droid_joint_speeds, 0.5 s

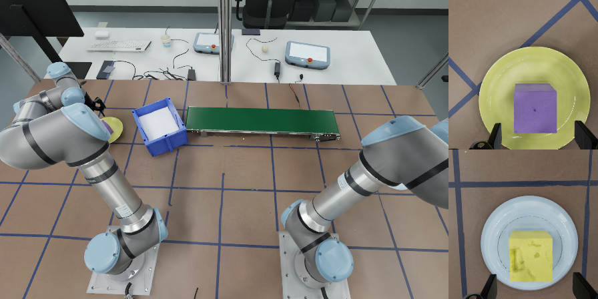R joints 31 -68 92 -114 -90 120, 427 -834 136, 0 0 -100, 0 100 0, 78. L joints -55 -119 -86 -65 90 -15, 618 639 113, 0 0 -100, 77 -64 0, 78. Camera -93 -31 1028, 52 2 -85, 3 -100 -1

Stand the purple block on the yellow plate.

[0.00, 0.00, 0.00, 0.00, 0.00, 0.00, 0.11, 0.00, 0.00, 0.00, 0.00, 0.00, 0.00, 0.11]
